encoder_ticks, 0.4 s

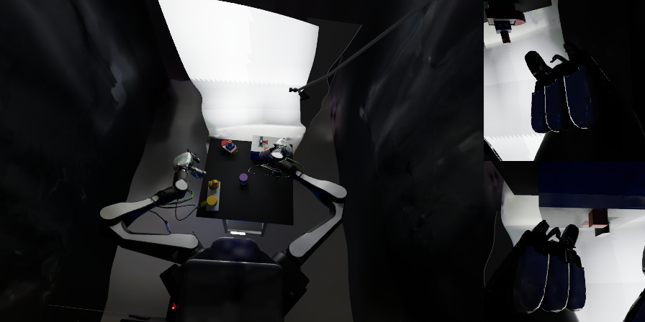R joints -7 -75 69 -63 -70 60, 554 -119 131, 56 66 -50, -63 73 25, 73, tips 38 121 70, 40 22 77, 23 74 5, 38 72 -9, 49 71 -26. L joints 27 -33 37 97 48 -83, 435 222 161, 41 -78 -48, 89 46 1, 57, tips 32 -114 77, 33 -32 79, 17 -76 7, 31 -76 -4, 42 -80 -24. Camera -171 -5 1272, 51 2 -86, 4 -100 0
1973,1197,2834,1331,1252,2734,73,38,121,70,40,22,77,23,74,5,38,72,-9,49,71,-26,2357,1675,2468,3156,2597,1106,57,32,-114,77,33,-32,79,17,-76,7,31,-76,-4,42,-80,-24

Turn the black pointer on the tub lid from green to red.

2015,915,3166,1282,1118,2644,48,39,114,69,42,30,76,23,74,5,38,72,-10,49,71,-26,2357,1675,2468,3156,2597,1106,63,32,-113,77,33,-32,79,17,-76,7,31,-76,-4,42,-80,-24
